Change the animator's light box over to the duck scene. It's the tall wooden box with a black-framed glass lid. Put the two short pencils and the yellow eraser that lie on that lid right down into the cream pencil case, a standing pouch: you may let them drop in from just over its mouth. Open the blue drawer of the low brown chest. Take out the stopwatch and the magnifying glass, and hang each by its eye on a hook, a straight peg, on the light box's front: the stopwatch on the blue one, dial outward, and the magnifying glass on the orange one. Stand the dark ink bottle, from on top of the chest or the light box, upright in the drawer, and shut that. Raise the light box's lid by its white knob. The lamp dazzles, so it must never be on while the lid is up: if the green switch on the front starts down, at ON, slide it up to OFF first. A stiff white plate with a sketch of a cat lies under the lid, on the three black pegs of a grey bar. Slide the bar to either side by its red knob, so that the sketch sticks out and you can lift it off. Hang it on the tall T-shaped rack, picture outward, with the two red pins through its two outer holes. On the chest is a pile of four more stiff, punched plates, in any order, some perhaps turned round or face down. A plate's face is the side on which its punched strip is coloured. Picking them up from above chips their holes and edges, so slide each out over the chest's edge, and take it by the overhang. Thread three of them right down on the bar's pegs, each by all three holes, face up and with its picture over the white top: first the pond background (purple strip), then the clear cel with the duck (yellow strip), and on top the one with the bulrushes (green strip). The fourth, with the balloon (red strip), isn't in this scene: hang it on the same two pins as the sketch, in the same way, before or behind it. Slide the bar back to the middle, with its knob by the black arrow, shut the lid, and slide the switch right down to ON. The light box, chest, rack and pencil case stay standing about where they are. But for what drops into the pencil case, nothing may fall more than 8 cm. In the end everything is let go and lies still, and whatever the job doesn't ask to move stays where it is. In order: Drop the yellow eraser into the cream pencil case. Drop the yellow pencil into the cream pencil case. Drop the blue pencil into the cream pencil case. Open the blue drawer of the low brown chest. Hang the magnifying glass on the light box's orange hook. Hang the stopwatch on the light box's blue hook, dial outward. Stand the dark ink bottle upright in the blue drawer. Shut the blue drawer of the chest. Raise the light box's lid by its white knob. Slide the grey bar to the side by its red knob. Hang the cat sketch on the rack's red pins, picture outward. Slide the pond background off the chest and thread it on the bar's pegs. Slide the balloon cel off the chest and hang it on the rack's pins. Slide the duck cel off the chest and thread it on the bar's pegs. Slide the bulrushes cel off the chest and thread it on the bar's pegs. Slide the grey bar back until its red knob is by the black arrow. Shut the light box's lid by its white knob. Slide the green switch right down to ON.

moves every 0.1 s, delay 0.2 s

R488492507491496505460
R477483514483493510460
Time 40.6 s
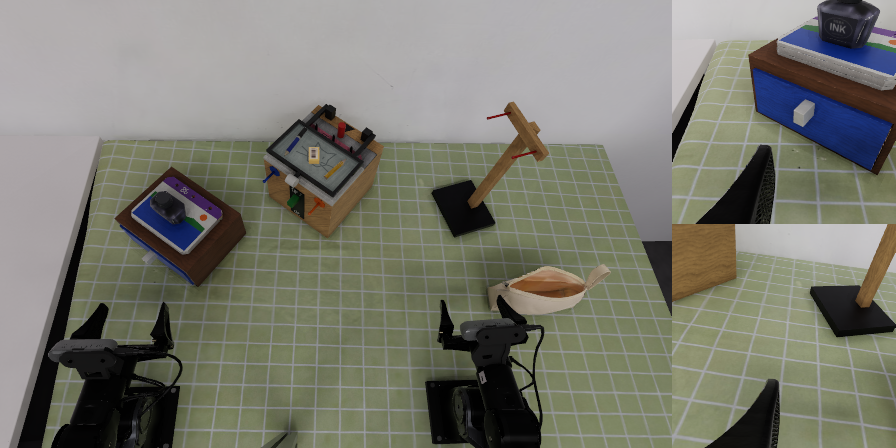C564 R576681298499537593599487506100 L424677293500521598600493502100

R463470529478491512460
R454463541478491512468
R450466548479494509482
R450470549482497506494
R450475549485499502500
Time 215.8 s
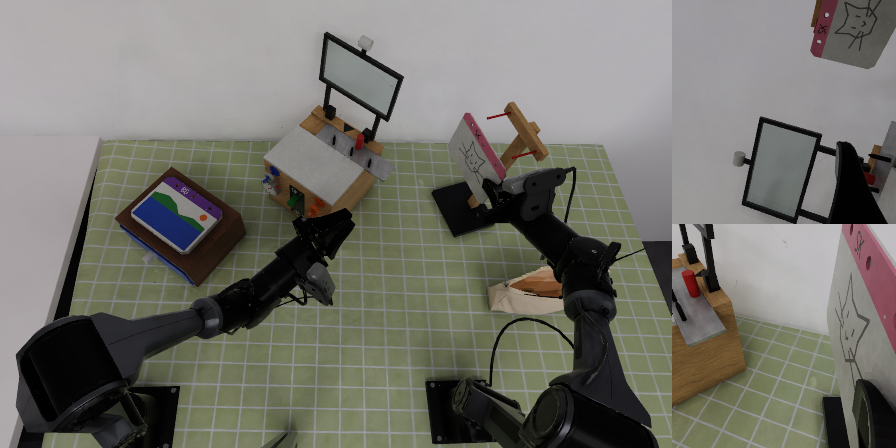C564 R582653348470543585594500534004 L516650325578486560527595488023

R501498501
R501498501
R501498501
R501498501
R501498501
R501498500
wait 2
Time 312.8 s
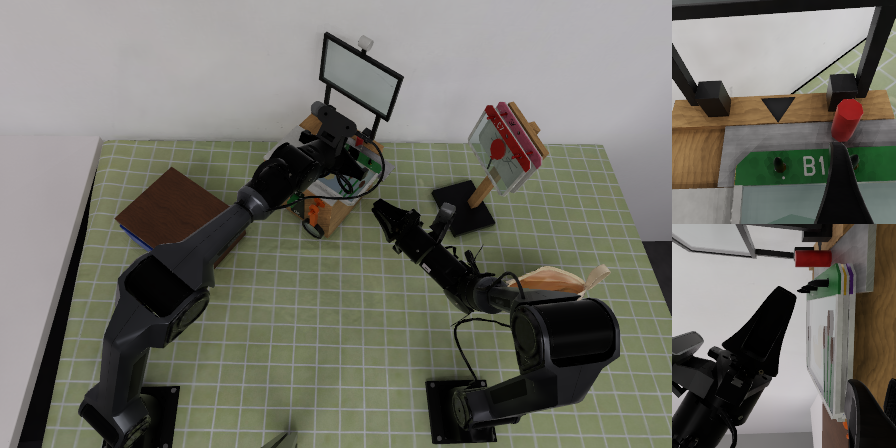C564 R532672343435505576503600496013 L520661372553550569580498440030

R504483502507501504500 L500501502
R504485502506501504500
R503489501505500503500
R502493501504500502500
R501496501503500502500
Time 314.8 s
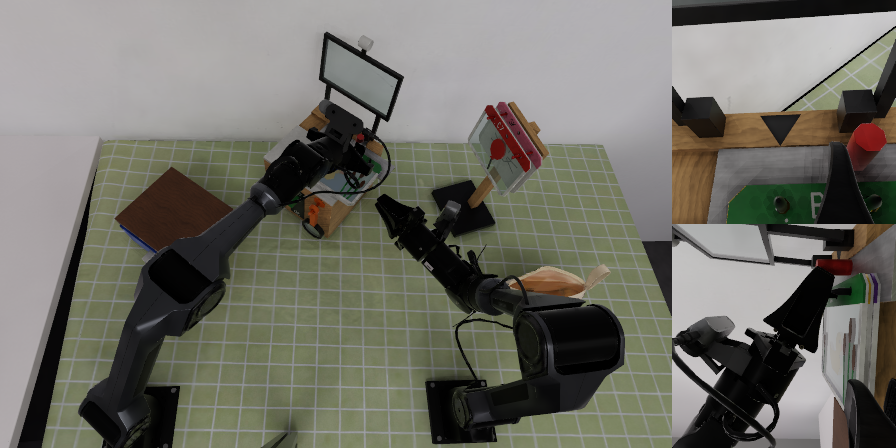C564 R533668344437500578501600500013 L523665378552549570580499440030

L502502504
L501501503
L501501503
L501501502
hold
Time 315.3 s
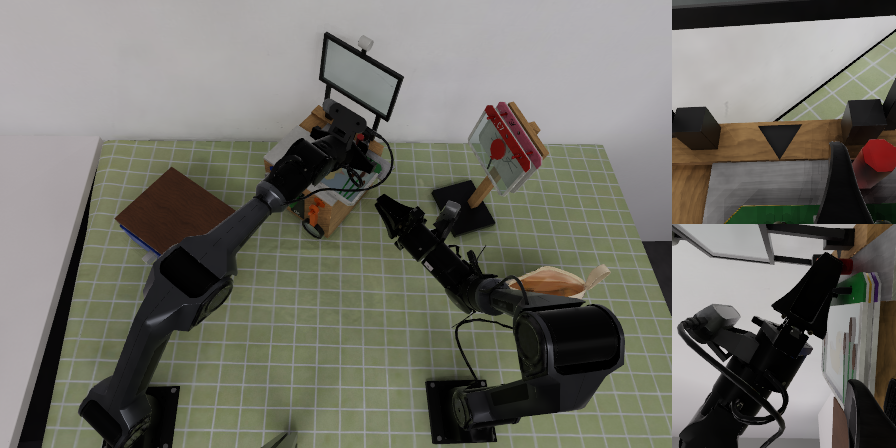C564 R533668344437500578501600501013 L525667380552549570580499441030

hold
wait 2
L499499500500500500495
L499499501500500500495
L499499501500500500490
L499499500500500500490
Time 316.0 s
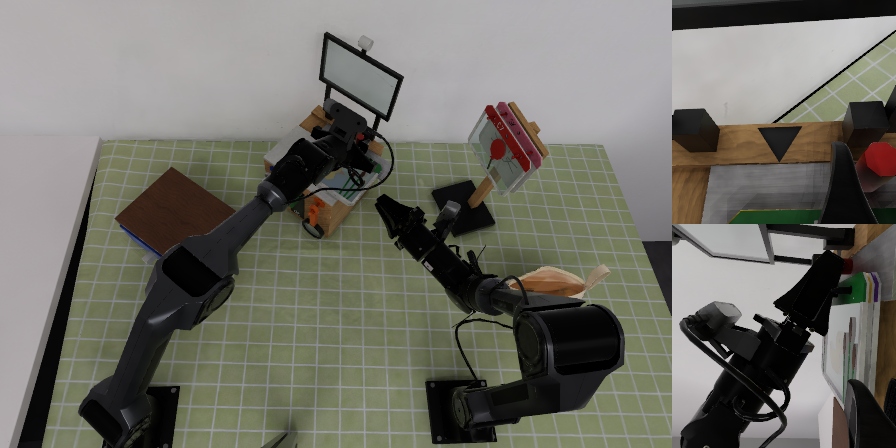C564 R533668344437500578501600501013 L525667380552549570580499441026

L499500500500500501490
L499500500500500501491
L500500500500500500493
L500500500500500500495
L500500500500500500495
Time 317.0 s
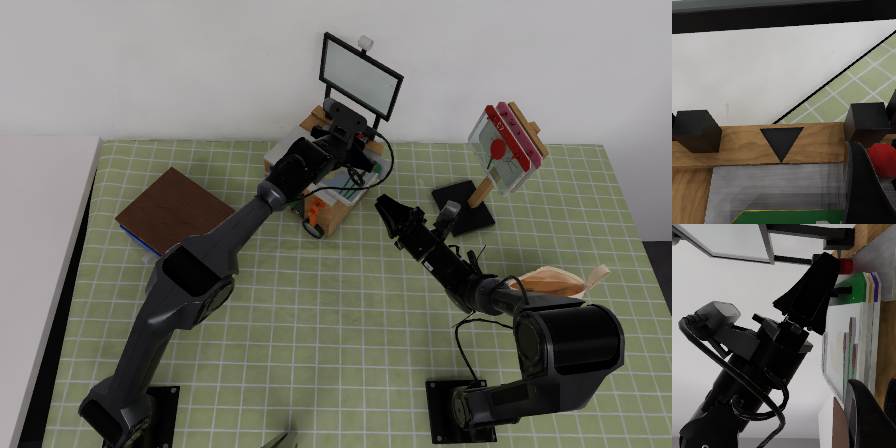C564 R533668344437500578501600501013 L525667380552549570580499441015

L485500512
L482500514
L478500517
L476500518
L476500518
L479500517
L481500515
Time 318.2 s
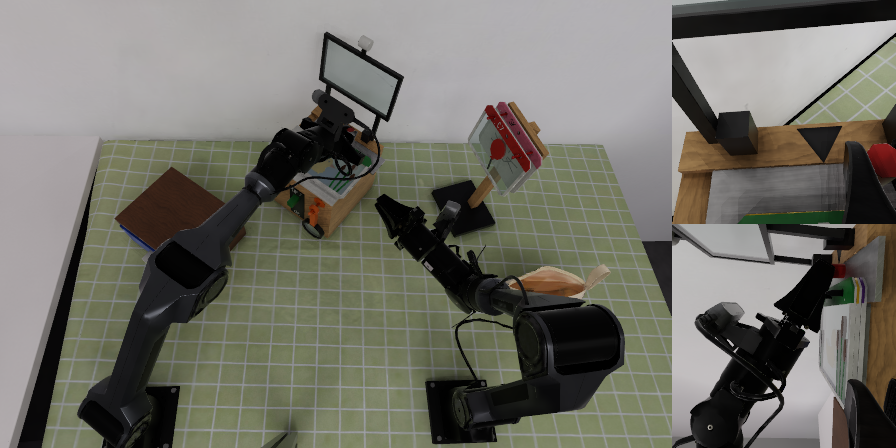C564 R533668344437500578501600501013 L519667385554549568579499438015

L484500512
L483500513501497499500
L483500513501497499500
L484500513501497499500
L485500512501497499500
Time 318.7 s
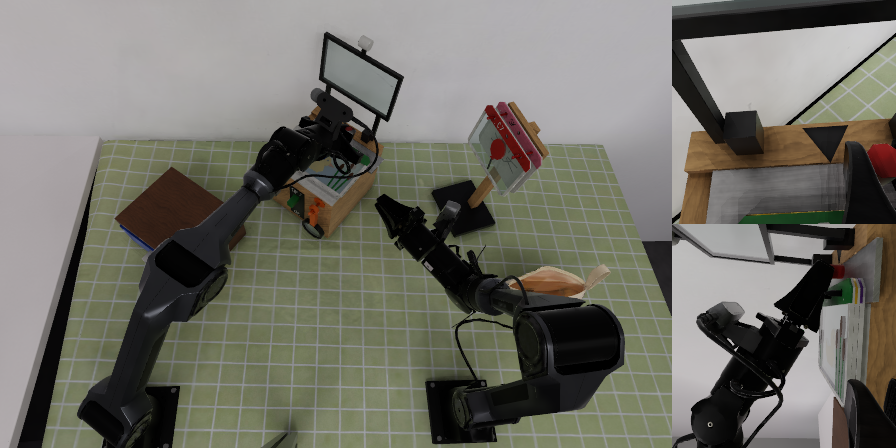C564 R533668344437500578501600501013 L519667385554550568578499438015

L485500511501497499500
L486500511501497499500
L486500511501497499500
L486501511501497499500
L486500511501497499500
L486500511500497499500
L486500511500497499500
L486500511501497499500
L486500511501497499500
L486500511501497499500
L486500511501497499500
L487500510500497499500
L487500510501497499500
L487500510501497499500
L486500511501497499500
L487500510501497499500
L487500510501497499500
L487500510501497499500
L487500510501497499500
L486500511501497499500
L487500510500497500500
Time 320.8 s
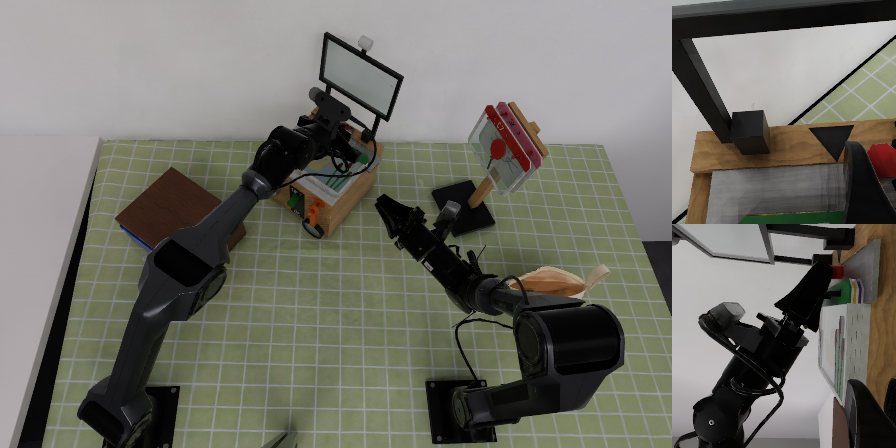C564 R533668344437500578501600501013 L518667386554549568579499438015

L490500507
L493500505
L495500504
L495500504
L495500504500498499522
L495500504500498499522
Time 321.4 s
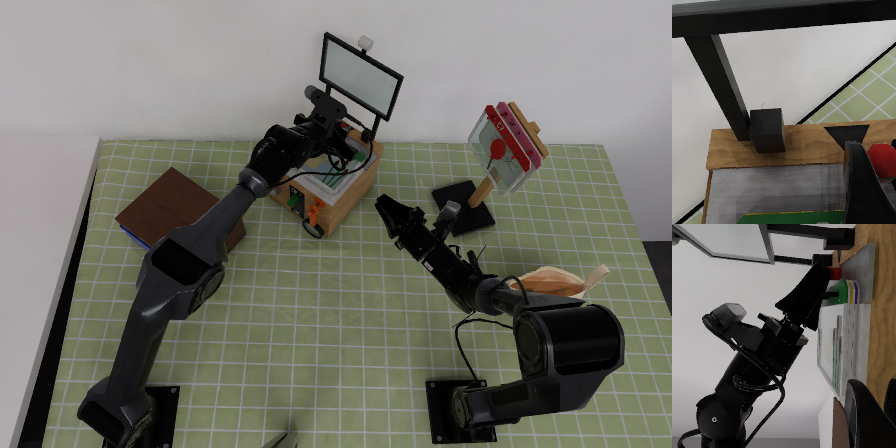C564 R533668344437500578501600501013 L516667387553549569579500439015

L497500503500499500512
L502500499
L503500498
L503500498
L499491487501501499500
L496481476503501499500
L496458480514499491500
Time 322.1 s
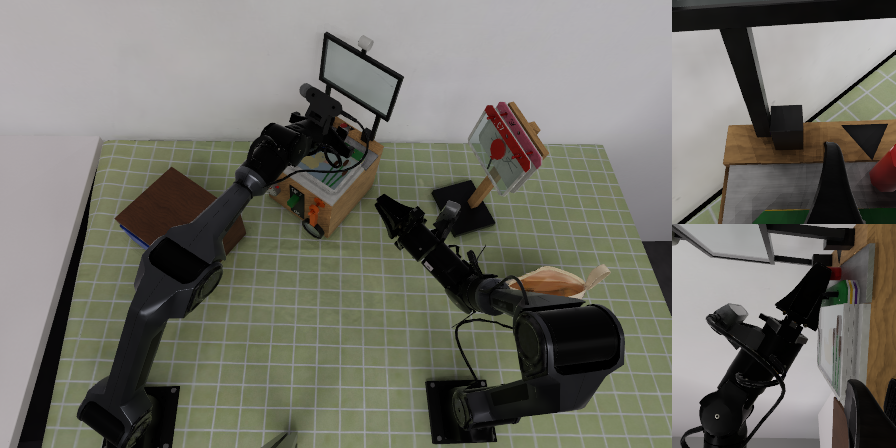C564 R533668344437500578501600501013 L513667388552549570581499441036

L501435488525497483500
L507426497533497477500
L511426501535499474500
L513437498533502476500
L514446494530505478500
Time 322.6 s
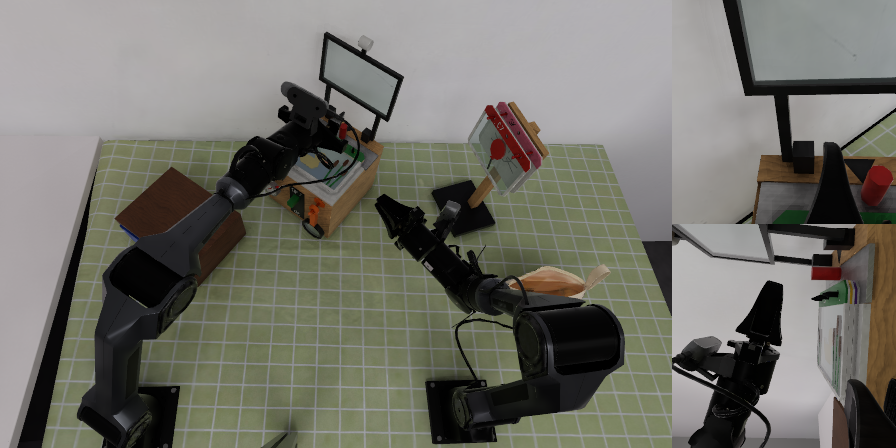C564 R533668344437500578501600501013 L510647387553514583584499446036

L512456491525506482500
L510466490521506484500
L511476492517505487500
L510480495514504490500
L511484499509503493500
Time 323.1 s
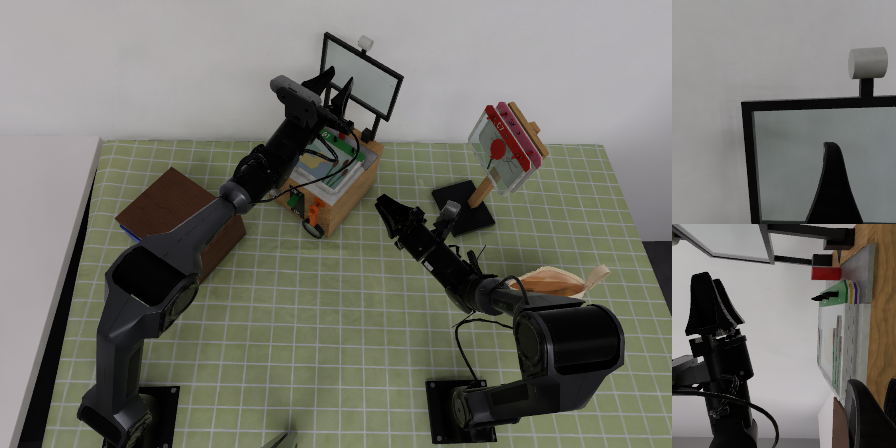C564 R533668344437500578501600501013 L512628386555470578582499442036

L513484501506503495500
L513487502504503497500
L513491502502502499500
L511496501
L511499500
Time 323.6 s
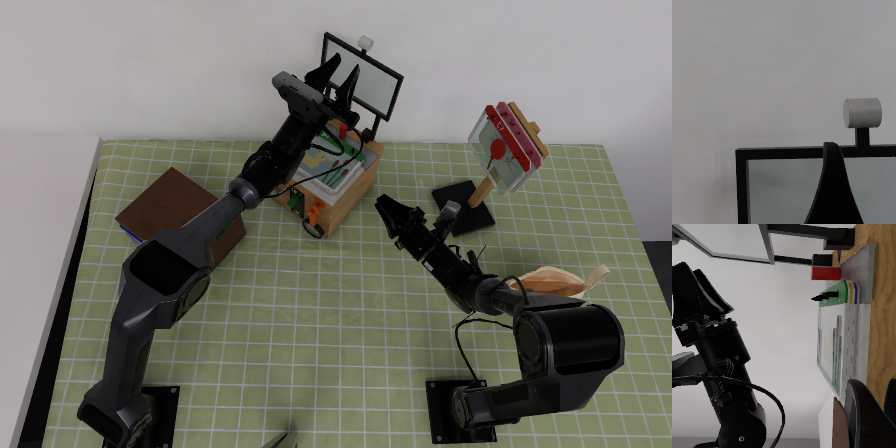C564 R533668344437500578501600501013 L514623388553458573581499441036

L510500500
L510501499
L510501498
L509501497
L509501497
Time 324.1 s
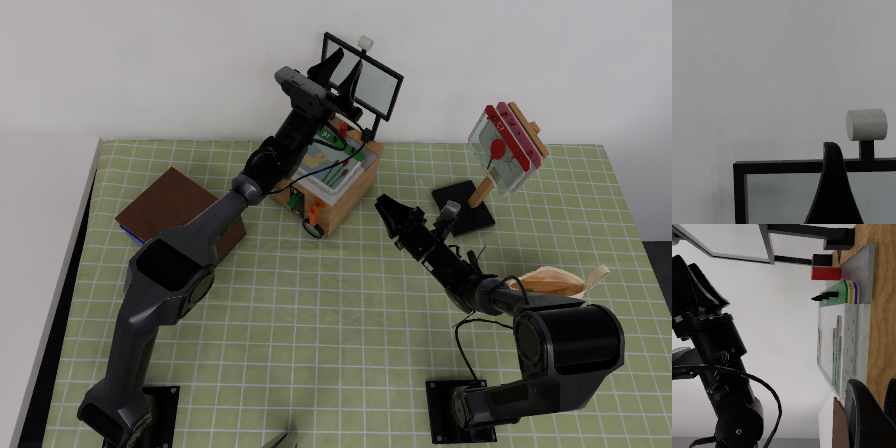C564 R533668344437500578501600501013 L515622390553458574581499441036

L509501497
L509501497
L509501496
L508502496
L508501496
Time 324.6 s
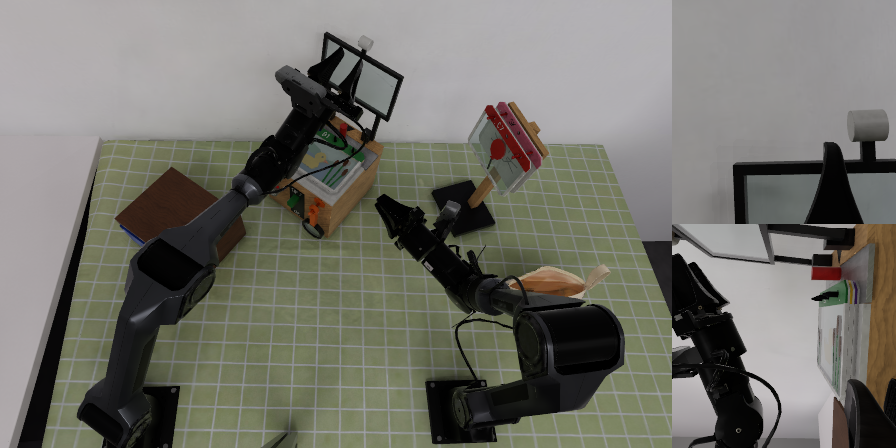C564 R533668344437500578501600501013 L515622390553458574581499441036

L509502496
L508502496
L508501496
L509502496
L508502496
L508501496
L508501496
L509502496
L508502496
L508501496
L508501496
L509502496
L508501496
L508501496
L509502496
L508501496
L508501496
L513498501
L517495505
L518495507498503501500
L519496505498503502500
L517498503498503502500
L515499502498502502500
L514500500
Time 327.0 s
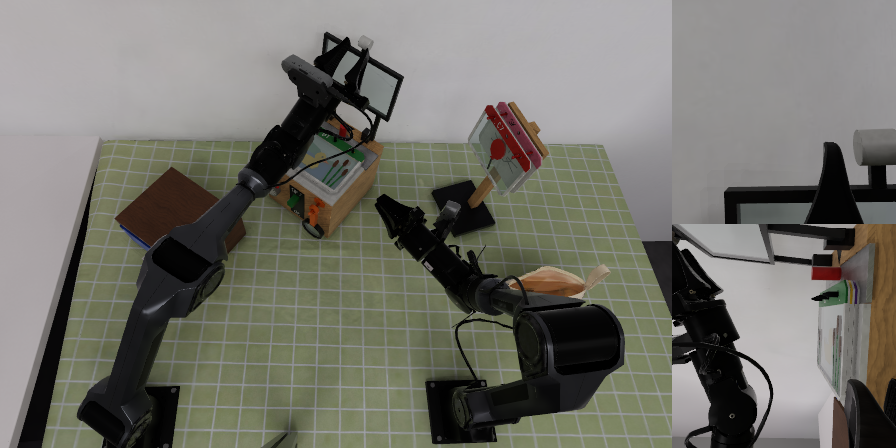C564 R533668344437500578501600501013 L518619394554458573580499440036

L512500499
L512500498
L512500497
L511501496
L510501495
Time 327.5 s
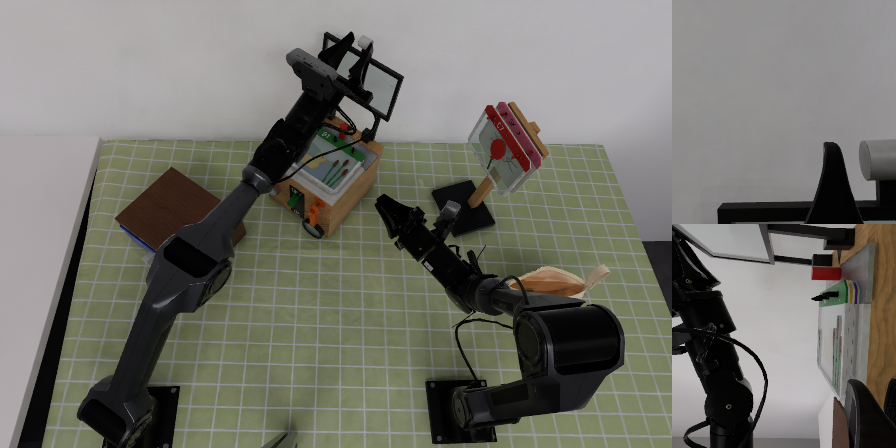C564 R533668344437500578501600501013 L519619396554459573580499440036

L510502495
L510501495
L510501495
L510501494
L510501494
L510501494
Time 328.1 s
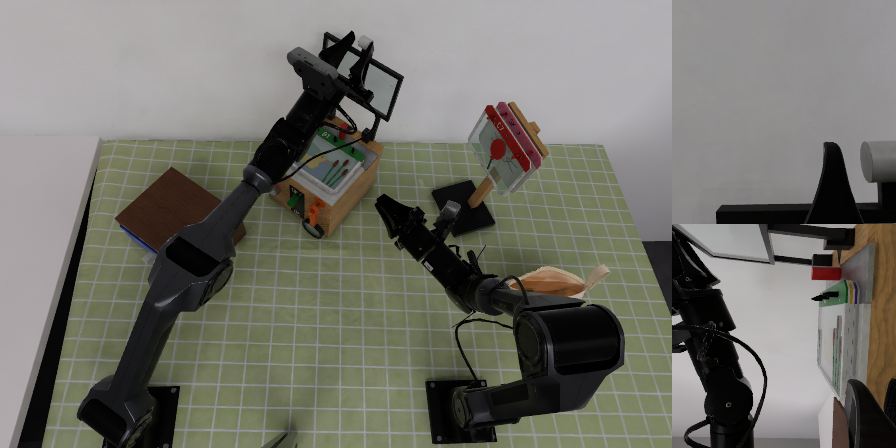C564 R533668344437500578501600501013 L519619396554459573580499440036

L510501494
L510501494
L510501494
L510501494
L510501494
L510501494
L508501496
L506500496
L503499498
L502500499
L501499499
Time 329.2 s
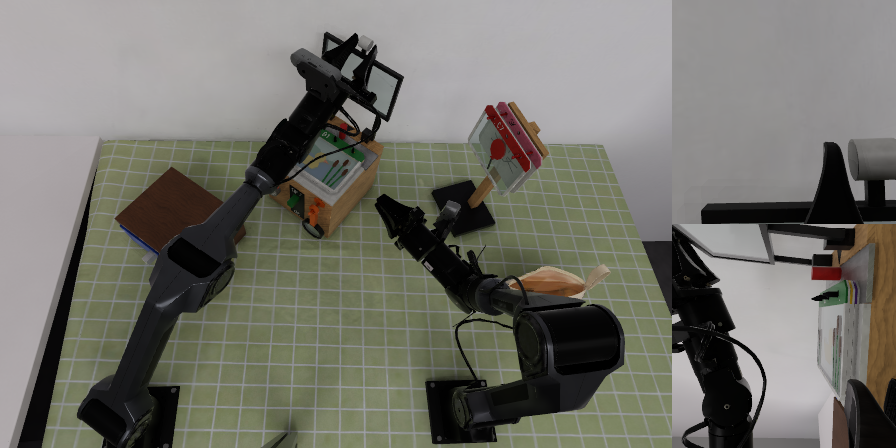C564 R533668344437500578501600501013 L521619395555460573580499439036

hold
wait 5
L501499499500500499495
L501499499500500500495
L501500499500500500494
L500500500500500500494
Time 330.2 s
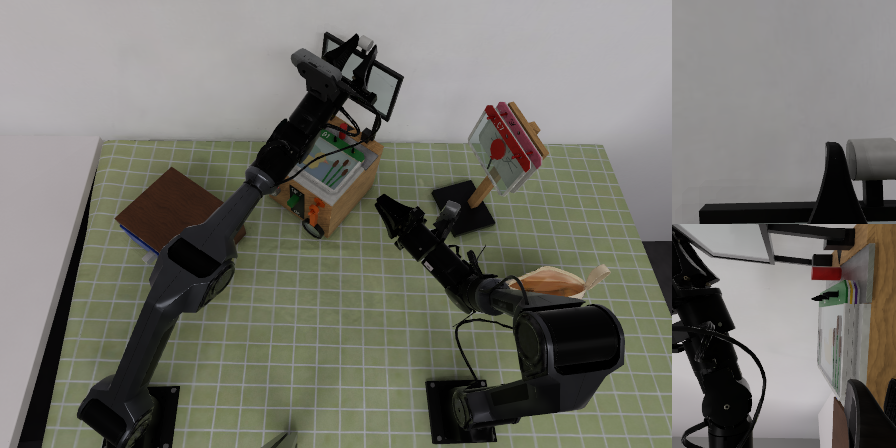C564 R533668344437500578501600501013 L521619395556460573579499439032

L500500500500500500494
L500499500500500500494
L500499500500500500494
L501500499500500500494
L501499499501501499494
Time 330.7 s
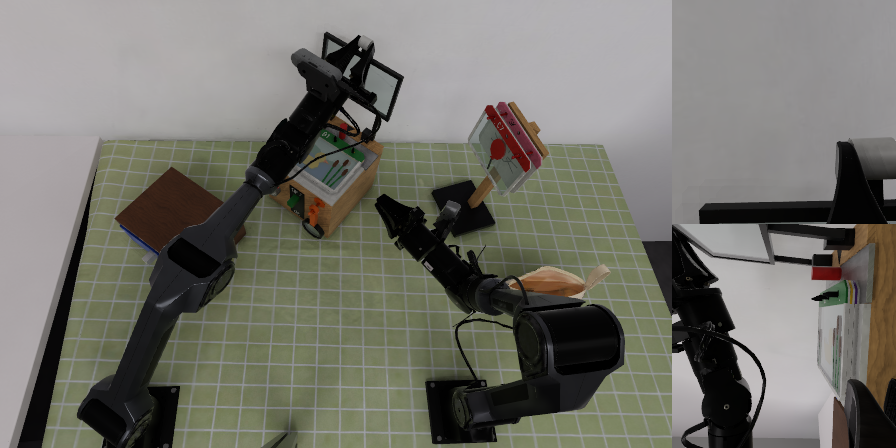C564 R533668344437500578501600501013 L521619395555461574580499440021

L502499498501501499494
L502499498500501499495
L502499498500501499495
L502499498501501499507
L502499498
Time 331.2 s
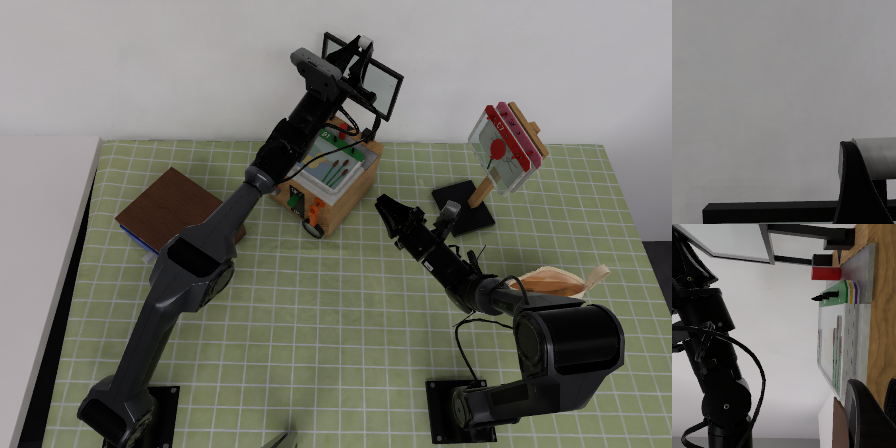C564 R533668344437500578501600501013 L521619395555461574580499440020

L502499498
L502499498
L502499498
L502499498
L501499498
L501499498
L501499499
L501499499
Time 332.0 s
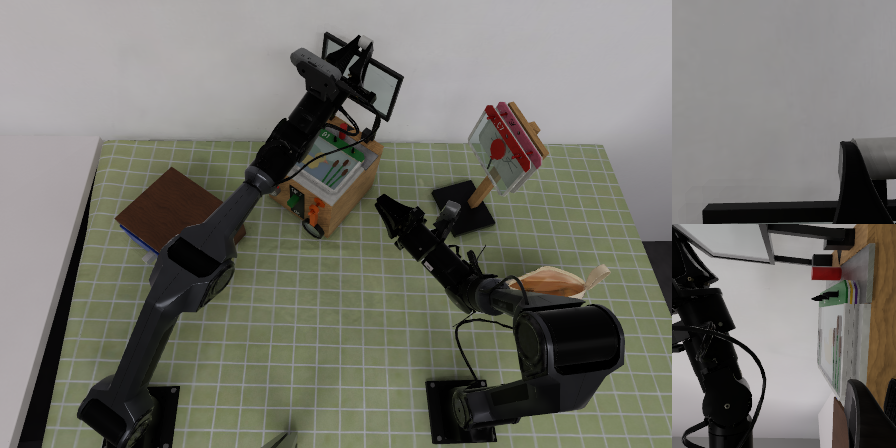C564 R533668344437500578501600501013 L521619395555461573580499439020

L502499498
L502499499
L501499499
L501499498
L501499498
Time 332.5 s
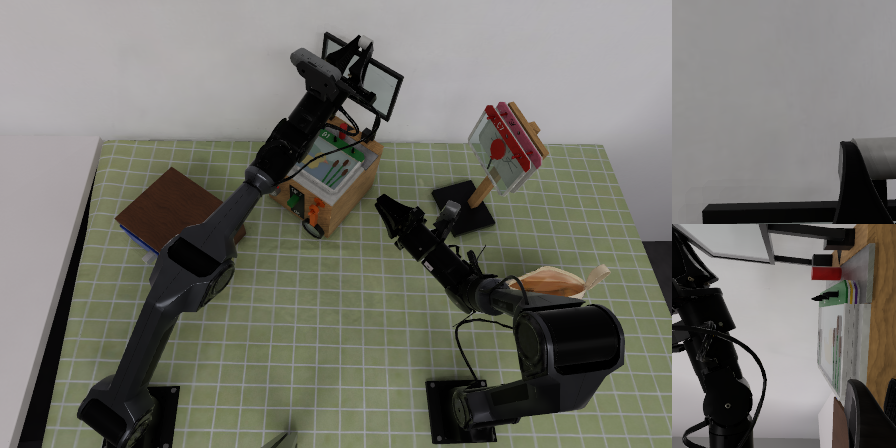C564 R533668344437500578501600501013 L521619396556460573580499439020

L501500498
L501500499
L501500499
L501499498
L501499499
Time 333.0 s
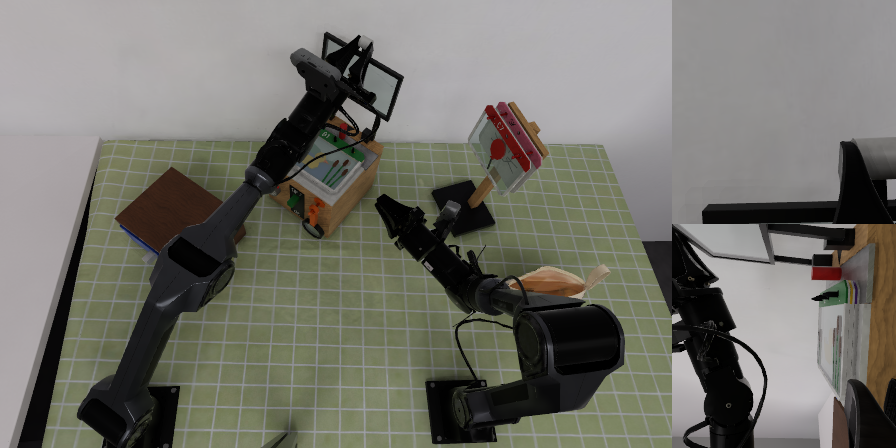C564 R533668344437500578501600501013 L521619395556460573579499439020

L501499499
L501499499
L501500499
L501499499
L501499498
L493499490497500501500
L485499482495499503500
L479500476494499505500
L477501474493499505500
L476504473493499505500
L476506472493500505500
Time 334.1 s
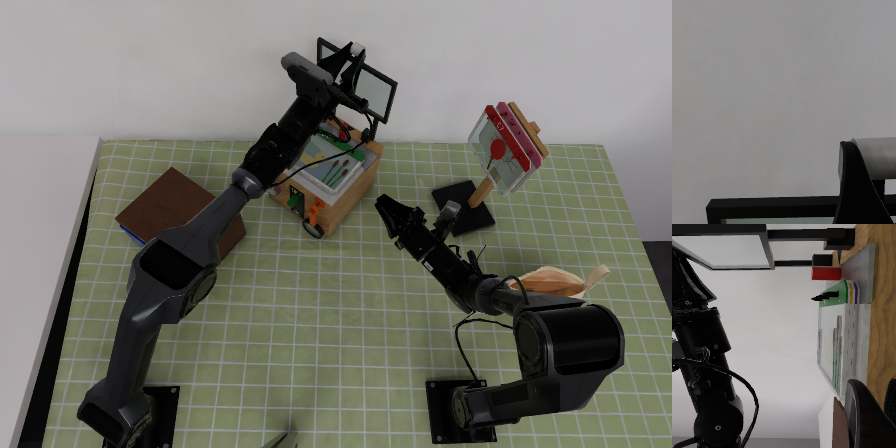C564 R533668344437500578501600501013 L517619390557466575580499440020

L477508472493500505500
L477510473492500505500
L478513473492500505500
L478515474492500506500
L479517475492499506500
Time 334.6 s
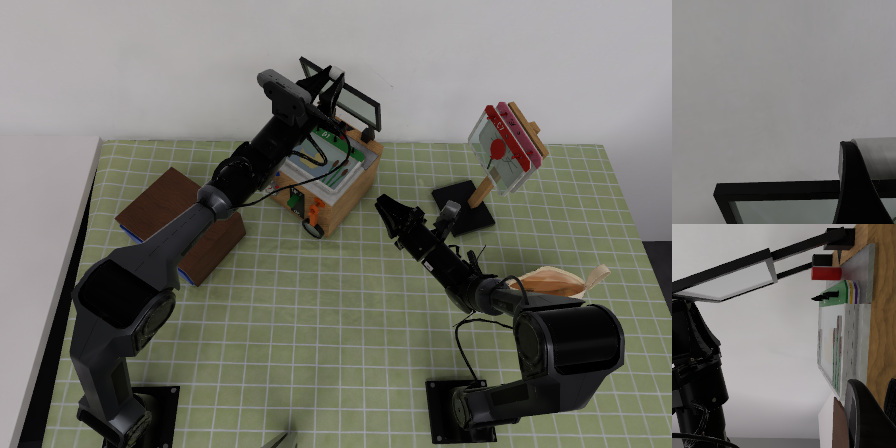C564 R533668344437500578501600501013 L507623377559480578580499440020

L479519475492499506500
L481522476492500506500
L481524477492500506500
L482526478492500506500
L483528479491499506500
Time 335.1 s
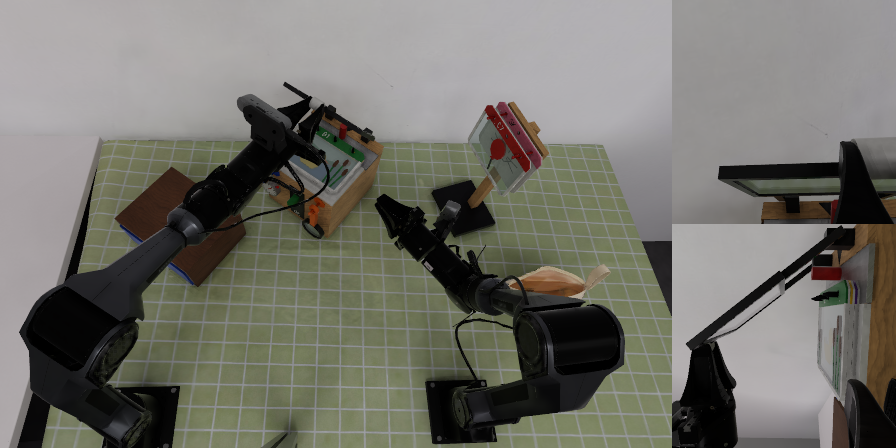C564 R533668344437500578501600501013 L499632367560494580580499440020

L485530481491499506500
L486531483492499506500
L488533484492500506500
L489535485491500506500
L490537487491500506500
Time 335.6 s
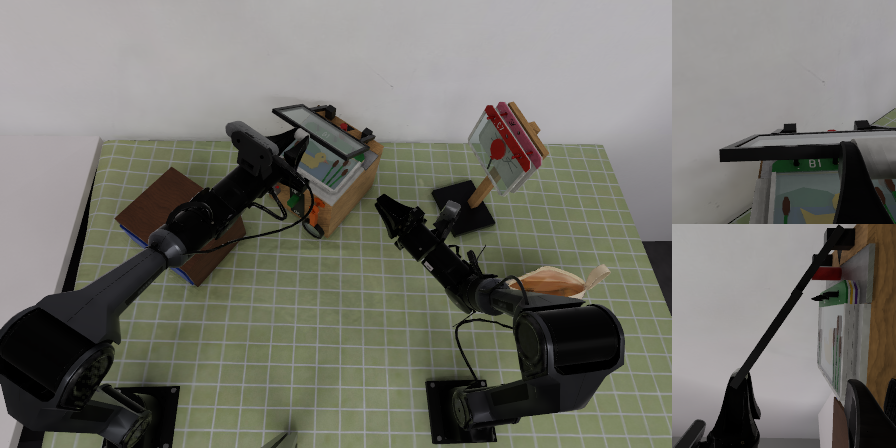C564 R533668344437500578501600501013 L494643359560507580580500440020

L491540489491499506500
L493539491491499506500
L495538493491500506500
L497535495492500506500
L498535496492499505500
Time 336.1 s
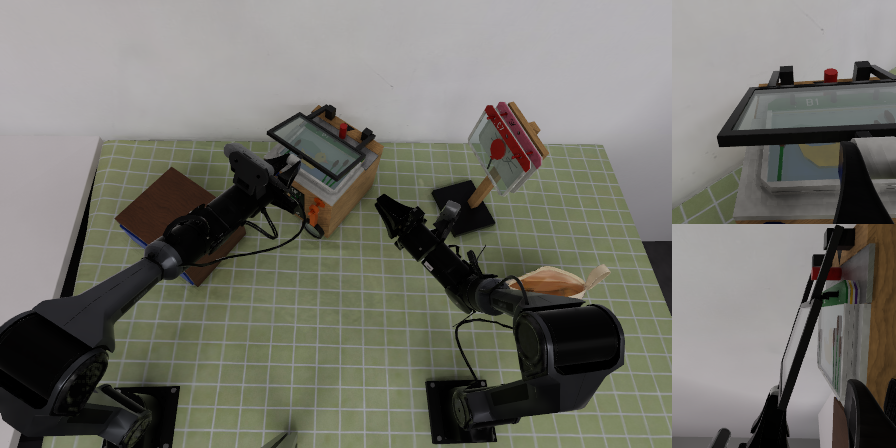C564 R533668344437500578501600501013 L491655355559519579580500440020

L499534497492499505500
L499532498493500505500
L500528499494500504500
L501524500494500504500
L501518500496500503500
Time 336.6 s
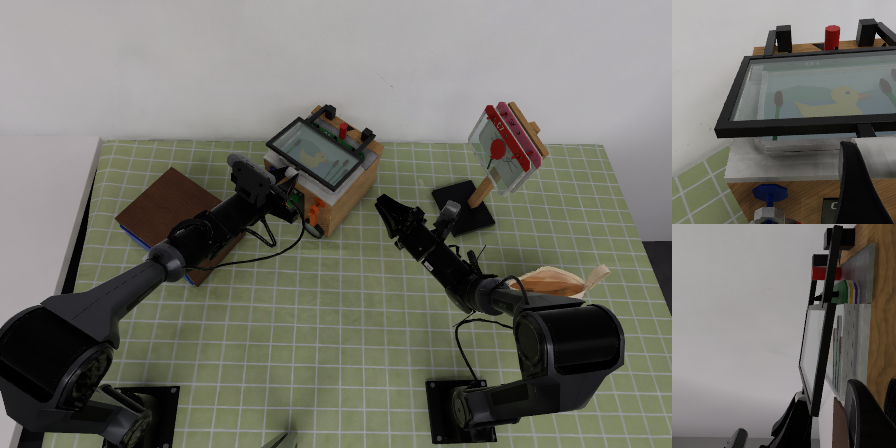C564 R533668344437500578501600501013 L490664354558527577580500440020

L501514500497500502500
L501510500
L501509500
L501508500
L501506500
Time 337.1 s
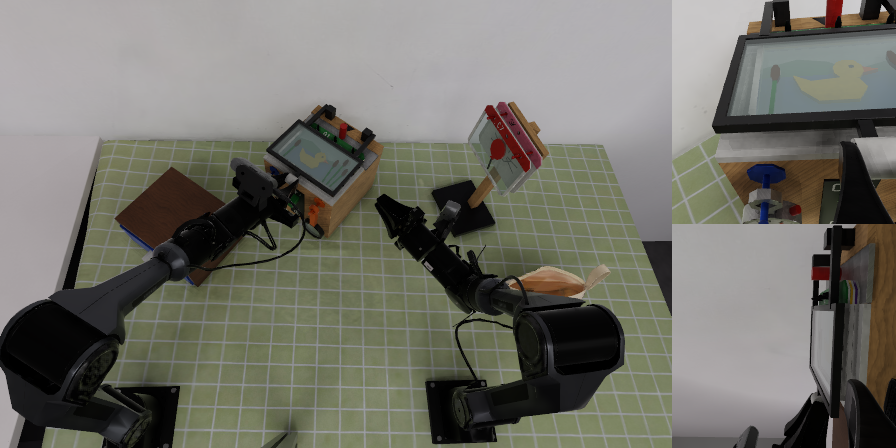C564 R533668344437500578501600501013 L490668354557530576580500440020

L501506500
L501506500
L501507500
L501506500
L501506500
L501507500
L501506500498500501515
L501506500498500501515
L500505500499499501508
L499504501
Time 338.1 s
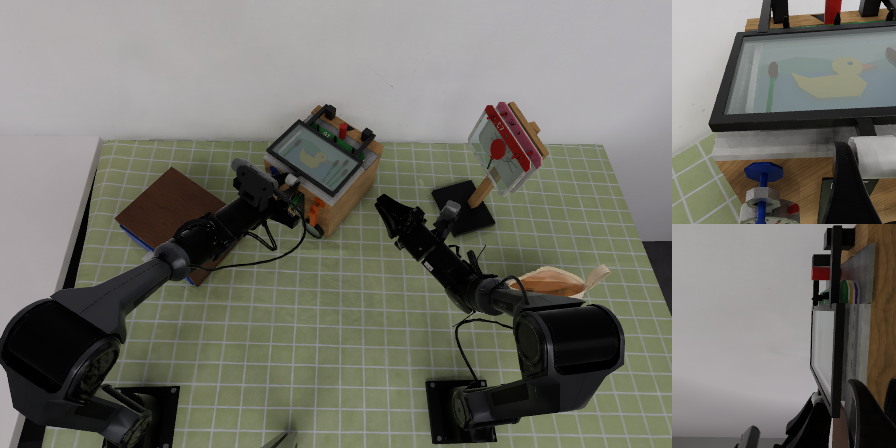C564 R533668344437500578501600501013 L490668354558531576580498440033

L498504502
L497504502
L488501489501501504500
L478499477503502507500
L477508475505505514500
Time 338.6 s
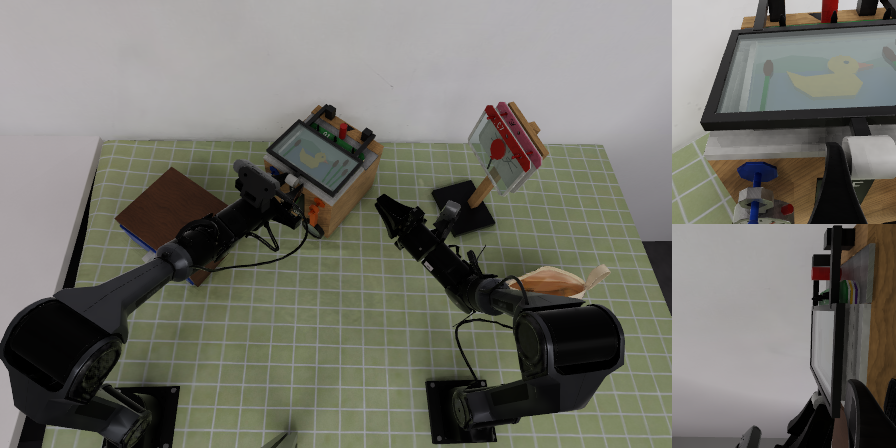C564 R533668344437500578501600501013 L491669353558531576580499440034

L481517479508507520500
L487522489509507522500
L490522496508506520500
L494517502507504516500
L496517505505503513500
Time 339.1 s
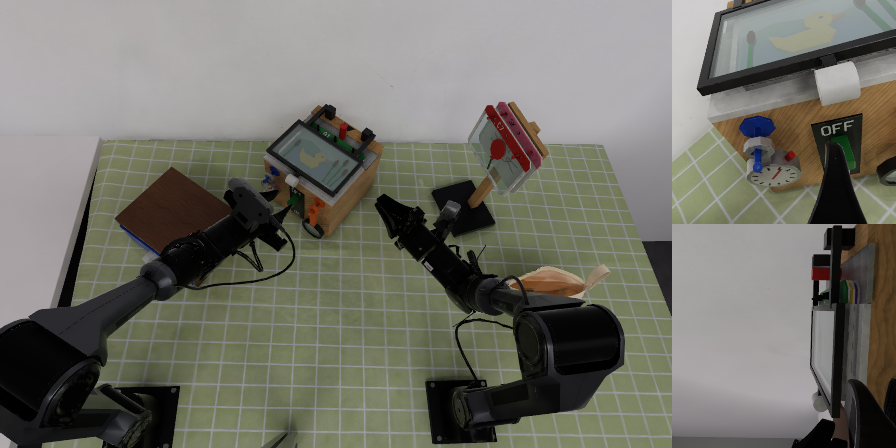C564 R533668344437500578501600501013 L485673345557537573571522433034

L498516506504502511500
L500513506503502508500
L501508506502501506500
L501505506502501504500
L500503505502500503500
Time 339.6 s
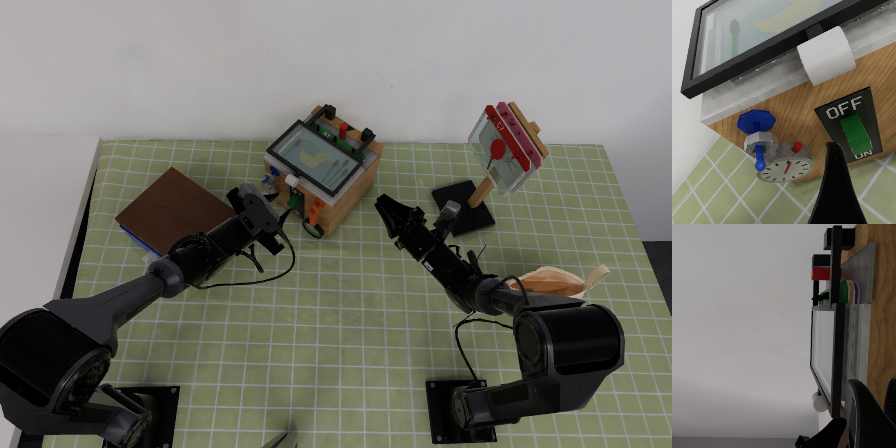C564 R533668344437500578501600501013 L485678346555541572564535431034

L499504504
L499503503
L499501502
L499501502
L498501502
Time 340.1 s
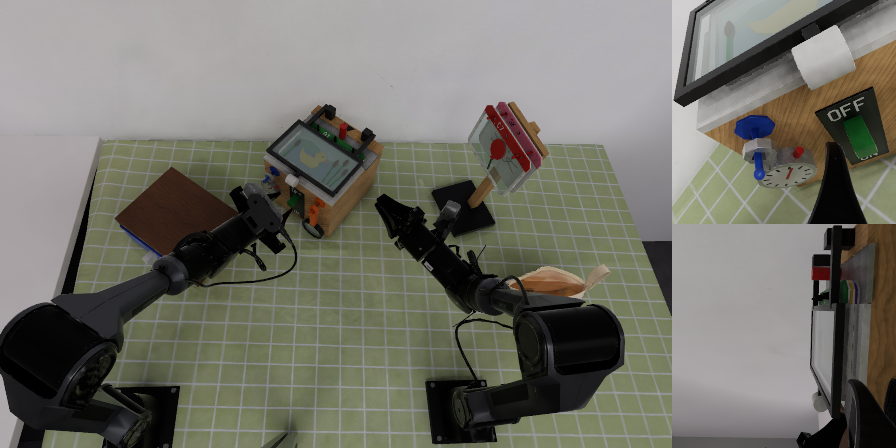C564 R533668344437500578501600501013 L486679347555542573562537431034

L498501502
L498501502
L498501502
L498501502
L498501502
L498501502
L498500502
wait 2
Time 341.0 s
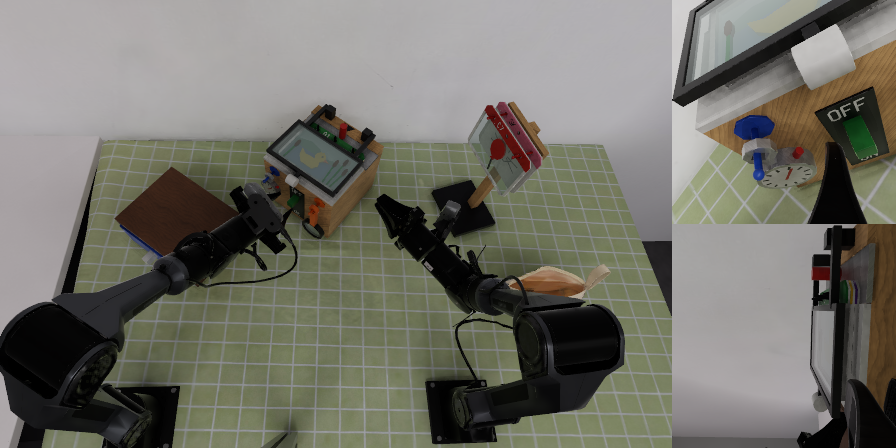C564 R533668344437500578501600501013 L486679347555542573562538431034

hold
hold
L500500500500500500466
L500500500500500500466
L500501500500500500482
hold
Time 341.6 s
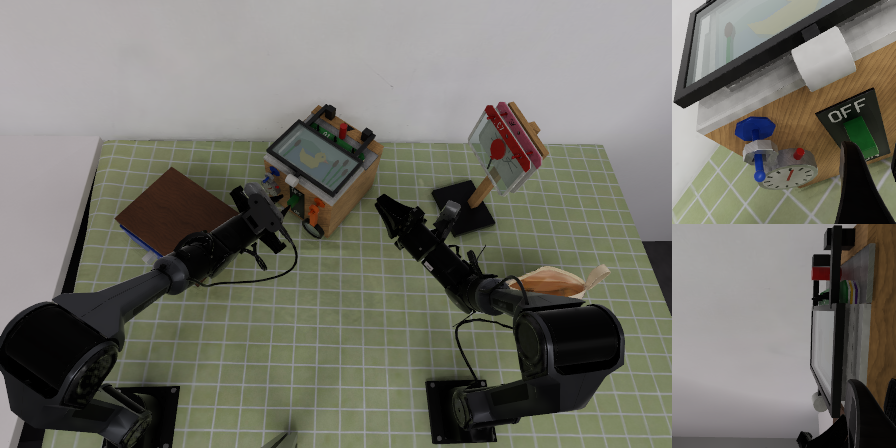C564 R533668344437500578501600501013 L486679347555541573562538432000

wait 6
L505505509
L511509517
L512513518
L510515515
L505518508
